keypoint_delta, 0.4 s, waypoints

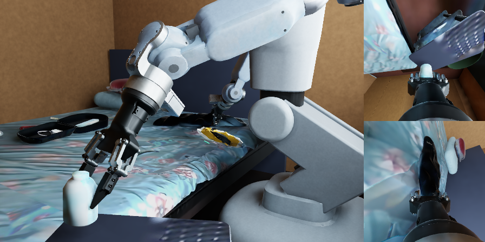R 163 389 1799, -25 61 75, -3 -78 62, 65. L -156 236 499, -44 77 -46, 72 0 -69, 56. Camera 433, 0 21 98, 100 0 0

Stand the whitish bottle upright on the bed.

R500500499499467526501530476 L501488500493501506506501492
